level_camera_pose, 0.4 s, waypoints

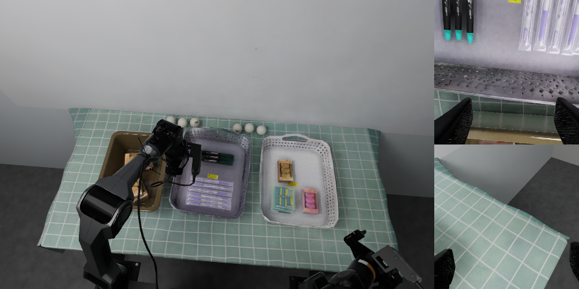R 456 797 113, 68 57 46, 56 1 -83, 100. L -117 859 407, 5 99 9, -7 10 -99, 71. Camera 980, 1 87 49, 100 -2 0
R614699278568557546556501417100 L471715352505599509493510401071

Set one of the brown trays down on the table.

R614699278568557546556500417100 L430709357500599513511513401072
